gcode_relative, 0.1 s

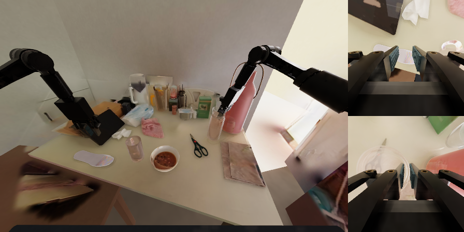R 674 -277 183, 24 12 -96, 66 -75 7, 11. L 546 420 168, 18 0 -98, 3 -100 0, 30. Base. Camera 103 0 547, 85 1 -53, 0 -100 -1

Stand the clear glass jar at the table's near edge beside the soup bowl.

T1 G91 G1 X-0.2 Y0.6 Z-0.1 A0.0 B0.0 C0.0 S4.1
T2 G91 G1 X0.0 Y0.0 Z0.0 A0.0 B0.0 C0.0 S30.9
